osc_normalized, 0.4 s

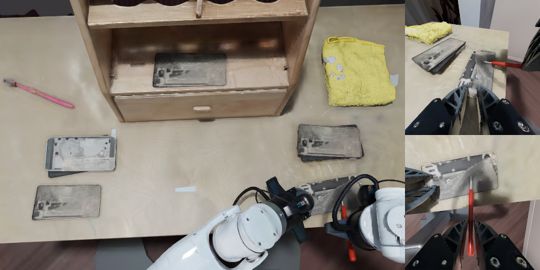R 239 -327 45, -1 -4 -100, -9 -100 4, 11. L 321 -250 13, 31 -70 -64, -92 -40 0, 19. Camera 234 8 835, 30 -3 -96, -4 -100 2

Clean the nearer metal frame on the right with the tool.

[-0.042, 0.234, 0.000, 0.172, 0.050, 0.053, 1.00, 0.001, 0.007, -0.012, 0.008, 0.005, 0.004, 0.55]
